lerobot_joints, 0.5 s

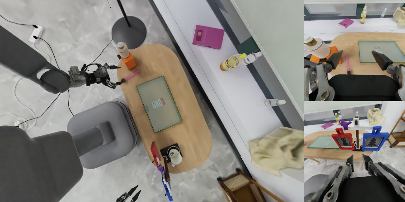R joints -147 45 40 116 33 25 9, 167 -343 213, 81 15 -57, 19 -98 0, 29. L joints 73 -10 29 -126 -54 -22 -49, 325 296 238, 83 -2 -55, -2 -100 1, 88. Camera 411 54 841, 2 6 -100, 93 -37 0
{"right_j1.pos": -146.8, "right_j2.pos": 45.0, "right_j3.pos": 40.1, "right_j4.pos": 116.4, "right_j5.pos": 32.7, "right_j6.pos": 25.2, "right_j7.pos": 8.6, "right_grip.pos": 33, "left_j1.pos": 73.1, "left_j2.pos": -10.1, "left_j3.pos": 28.7, "left_j4.pos": -126.3, "left_j5.pos": -54.2, "left_j6.pos": -22.3, "left_j7.pos": -49.2, "left_grip.pos": 99}

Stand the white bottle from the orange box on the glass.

{"right_j1.pos": -146.8, "right_j2.pos": 45.0, "right_j3.pos": 40.1, "right_j4.pos": 116.4, "right_j5.pos": 32.7, "right_j6.pos": 25.2, "right_j7.pos": 8.6, "right_grip.pos": 34, "left_j1.pos": 73.7, "left_j2.pos": -7.3, "left_j3.pos": 27.4, "left_j4.pos": -124.9, "left_j5.pos": -62.0, "left_j6.pos": -28.3, "left_j7.pos": -53.1, "left_grip.pos": 100}
